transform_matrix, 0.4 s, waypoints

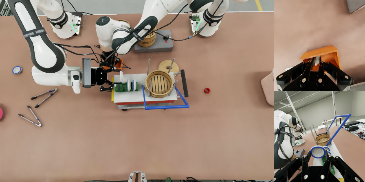R 511 -68 277, -12 94 -31, 97 4 -25, 60. L 294 -169 24, 12 -5 -99, 39 92 0, 23. Camera 829 27 933, -35 -2 -94, 0 100 -2
right matrix: 0.223 0.968 -0.119 0.511 0.328 0.040 0.944 -0.068 0.918 -0.249 -0.309 0.277; gripper: 0.060
left matrix: -0.912 0.392 0.122 0.294 0.388 0.920 -0.051 -0.169 -0.132 0.001 -0.991 0.024; gripper: 0.023

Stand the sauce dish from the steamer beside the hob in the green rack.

right matrix: 0.201 0.975 -0.091 0.530 0.276 0.033 0.961 -0.061 0.940 -0.218 -0.263 0.263; gripper: 0.020
left matrix: -0.909 0.398 0.122 0.294 0.394 0.918 -0.055 -0.168 -0.134 -0.001 -0.991 0.022; gripper: 0.000
